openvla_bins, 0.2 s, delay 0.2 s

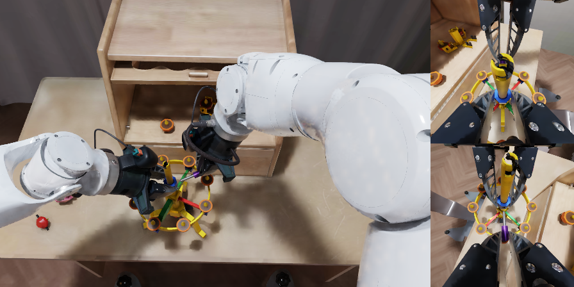R -32 59 725, -36 58 73, -35 -81 47, 12. L -100 86 719, 61 20 76, 36 79 -49, 27. Camera 861, 0 -52 -85

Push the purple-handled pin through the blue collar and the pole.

128 128 128 128 128 128 0 128 128 128 128 128 128 0
